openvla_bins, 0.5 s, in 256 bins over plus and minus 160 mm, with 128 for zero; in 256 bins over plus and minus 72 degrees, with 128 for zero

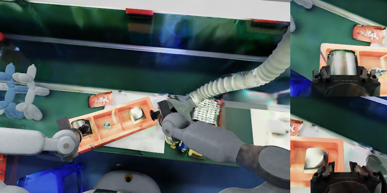R 51 68 1036, -20 -15 97, 93 -34 14, 37. L -326 160 982, -15 -3 99, 93 -33 13, 67. Camera 1120, 0 -37 -93

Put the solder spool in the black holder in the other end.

128 128 128 128 128 128 91 129 147 171 128 128 126 130
